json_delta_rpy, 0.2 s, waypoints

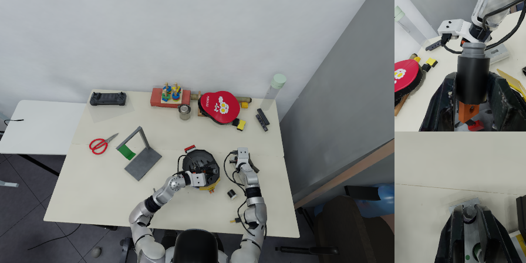R 479 -180 56, 73 12 -67, 14 -99 -2, 13. L 346 -33 189, 44 -85 -28, -83 -27 -49, 28. Camera 46 19 1061, 49 2 -87, 7 -100 2

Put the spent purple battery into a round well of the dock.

{"right": {"position": {"x": -0.9, "y": -0.1, "z": -1.0}, "rotation": {"roll": 0.3, "pitch": 0.4, "yaw": 0.0}, "grip": 0.36}, "left": {"position": {"x": 0.3, "y": 0.1, "z": 0.0}, "grip": 0.17}}
